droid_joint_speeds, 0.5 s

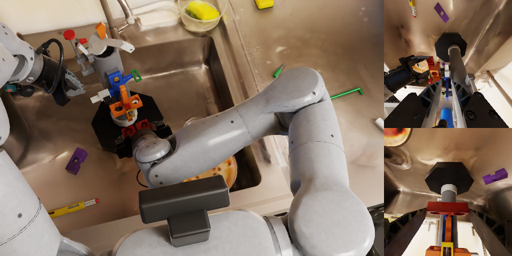R joints -15 -72 -21 -112 -70 9 74, 403 67 168, 71 19 -68, -26 97 0, 73. L joints -53 -80 97 -92 68 14 53, 464 165 325, 12 -47 -87, 97 25 0, 18. Camera -71 19 1115, 43 -9 -90, -21 -98 0

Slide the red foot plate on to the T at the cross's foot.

[0.04, -0.03, -0.01, 0.07, 0.06, -0.01, -0.06, 0.61, 0.00, 0.00, 0.00, 0.00, 0.00, 0.00, 0.00, 0.78]
